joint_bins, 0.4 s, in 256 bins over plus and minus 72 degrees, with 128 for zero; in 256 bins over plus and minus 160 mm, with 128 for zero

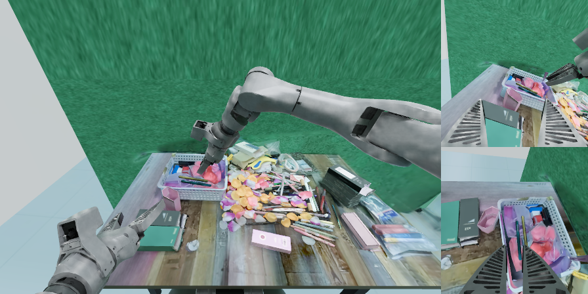R joints 6 -24 -74 -98 47 -71 22, 425 107 190, 27 41 -87, 95 -23 19, 32. L joints 142 -16 -9 -167 -17 31 -11, 207 256 214, 92 -1 -39, 12 -95 30, 119. Base. Camera -117 25 639, 84 1 -54, 1 -100 0

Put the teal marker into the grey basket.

127 122 134 118 133 118 124 71 128 128 128 128 128 128 128 252 128 128 128
